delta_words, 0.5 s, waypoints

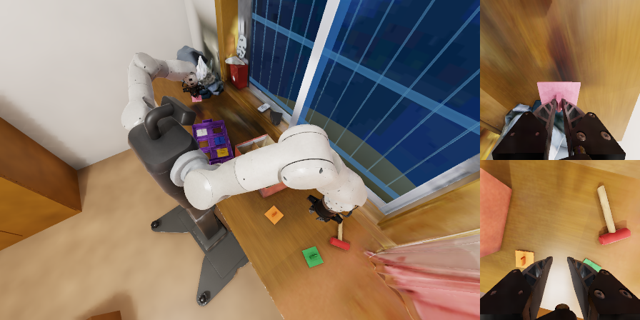R 326 775 246, -6 100 4, 73 7 -68, 30. L -322 791 1135, -9 93 37, -97 0 -24, 7. Camera 913, 0 82 58, 100 0 0

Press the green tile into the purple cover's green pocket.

R left 3 down 54 near 149 tipnear 3 cw 31 tipright 3 open 1 L right 0 close 7
